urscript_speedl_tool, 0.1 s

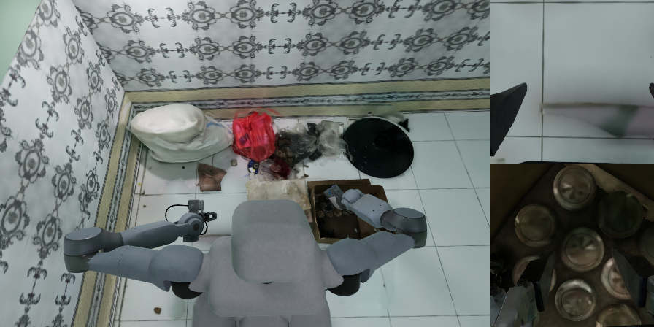R 419 1534 515, -18 96 22, 77 -1 64, 54. L -225 1326 405, -1 91 42, 100 0 2, 101. Camera 1557, -1 89 45, 100 2 0

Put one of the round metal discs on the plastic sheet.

speedl(in_tool([-0.009, 0.006, 0.019, 0.00, 0.00, 0.00]), a=5) # right
rq_move(130) # right
speedl(in_tool([0.000, 0.000, 0.000, 0.00, 0.00, 0.00]), a=5) # left
rq_move(1) # left
